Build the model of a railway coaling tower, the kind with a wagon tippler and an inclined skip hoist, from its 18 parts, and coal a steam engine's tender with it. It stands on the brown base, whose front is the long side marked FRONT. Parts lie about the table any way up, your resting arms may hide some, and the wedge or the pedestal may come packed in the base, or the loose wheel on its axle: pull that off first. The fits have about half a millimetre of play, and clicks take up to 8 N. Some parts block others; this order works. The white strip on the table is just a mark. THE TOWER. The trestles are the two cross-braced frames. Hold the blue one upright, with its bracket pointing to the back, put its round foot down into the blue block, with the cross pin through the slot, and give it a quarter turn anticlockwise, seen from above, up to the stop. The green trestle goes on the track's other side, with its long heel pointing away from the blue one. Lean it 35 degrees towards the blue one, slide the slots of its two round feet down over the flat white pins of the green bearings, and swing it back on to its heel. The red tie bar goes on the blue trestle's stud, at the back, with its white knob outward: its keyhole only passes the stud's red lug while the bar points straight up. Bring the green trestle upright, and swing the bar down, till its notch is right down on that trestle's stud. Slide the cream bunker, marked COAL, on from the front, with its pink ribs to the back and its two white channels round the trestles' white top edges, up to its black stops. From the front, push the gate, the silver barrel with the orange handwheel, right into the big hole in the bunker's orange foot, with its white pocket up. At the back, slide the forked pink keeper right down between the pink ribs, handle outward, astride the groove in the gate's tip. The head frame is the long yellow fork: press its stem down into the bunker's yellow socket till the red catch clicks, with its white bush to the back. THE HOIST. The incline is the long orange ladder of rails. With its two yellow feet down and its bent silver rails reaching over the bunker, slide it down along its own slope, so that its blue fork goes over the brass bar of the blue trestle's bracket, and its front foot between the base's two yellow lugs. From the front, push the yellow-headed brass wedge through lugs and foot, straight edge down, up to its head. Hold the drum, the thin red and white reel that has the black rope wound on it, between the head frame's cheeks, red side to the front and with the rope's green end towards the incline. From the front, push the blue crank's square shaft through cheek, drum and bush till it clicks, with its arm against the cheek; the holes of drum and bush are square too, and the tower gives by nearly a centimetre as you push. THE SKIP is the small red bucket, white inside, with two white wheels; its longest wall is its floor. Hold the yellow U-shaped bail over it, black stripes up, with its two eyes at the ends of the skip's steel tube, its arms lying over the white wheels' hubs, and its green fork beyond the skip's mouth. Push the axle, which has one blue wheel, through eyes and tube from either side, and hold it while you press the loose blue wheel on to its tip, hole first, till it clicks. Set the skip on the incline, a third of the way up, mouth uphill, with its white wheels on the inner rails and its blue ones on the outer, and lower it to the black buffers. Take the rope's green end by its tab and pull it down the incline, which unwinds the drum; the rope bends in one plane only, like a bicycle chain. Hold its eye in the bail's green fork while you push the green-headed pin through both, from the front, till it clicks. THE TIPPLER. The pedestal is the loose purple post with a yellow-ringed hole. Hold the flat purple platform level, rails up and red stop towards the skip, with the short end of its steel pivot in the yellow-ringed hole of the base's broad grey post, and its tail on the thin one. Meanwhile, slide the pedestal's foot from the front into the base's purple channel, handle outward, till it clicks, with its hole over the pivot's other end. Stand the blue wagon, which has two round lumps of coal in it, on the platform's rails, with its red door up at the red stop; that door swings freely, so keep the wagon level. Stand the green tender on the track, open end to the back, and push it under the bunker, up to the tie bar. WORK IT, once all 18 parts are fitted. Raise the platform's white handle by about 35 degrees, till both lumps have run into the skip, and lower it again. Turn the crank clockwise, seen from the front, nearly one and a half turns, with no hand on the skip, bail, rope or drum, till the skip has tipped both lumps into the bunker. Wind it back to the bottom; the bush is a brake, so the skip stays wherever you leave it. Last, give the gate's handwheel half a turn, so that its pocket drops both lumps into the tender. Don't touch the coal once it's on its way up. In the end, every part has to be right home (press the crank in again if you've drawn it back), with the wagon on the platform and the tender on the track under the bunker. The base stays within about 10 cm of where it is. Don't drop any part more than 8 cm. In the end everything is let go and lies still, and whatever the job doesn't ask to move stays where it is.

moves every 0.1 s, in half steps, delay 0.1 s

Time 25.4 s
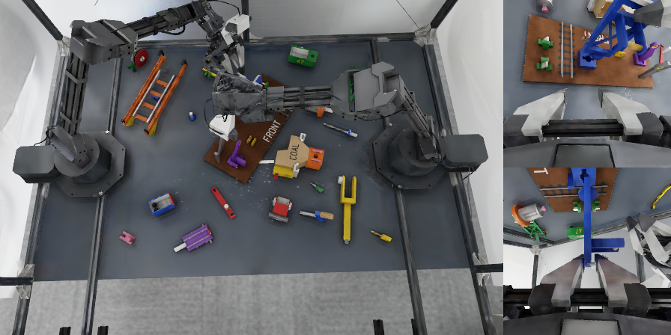C573 R497704371536570562415498552013 L483726387545564438448462423043

R511516501 L500488500
R511512501 L502490501
R510506503 L502494501
R511506501
